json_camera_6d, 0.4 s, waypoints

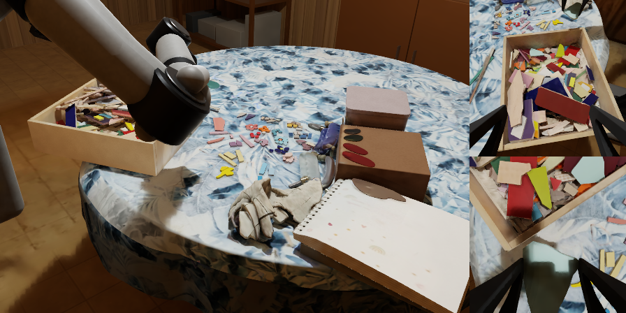R -133 -80 1019, -25 61 75, 79 -31 52, 57. L -415 -309 1155, 70 71 3, -45 47 -76, 89. Camera 605, 1 -85 -53
{"right": {"position": [-0.133, -0.080, 1.019], "rotation": [-0.556, -0.726, 0.404, 0.792, -0.315, 0.524], "gripper": 0.057}, "left": {"position": [-0.415, -0.309, 1.155], "rotation": [0.550, -0.518, -0.655, -0.453, 0.474, -0.755], "gripper": 0.089}}

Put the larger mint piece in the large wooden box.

{"right": {"position": [-0.237, -0.110, 1.084], "rotation": [-0.800, -0.578, 0.163, 0.482, -0.457, 0.748], "gripper": 0.017}, "left": {"position": [-0.415, -0.309, 1.155], "rotation": [0.549, -0.518, -0.656, -0.455, 0.474, -0.754], "gripper": 0.090}}
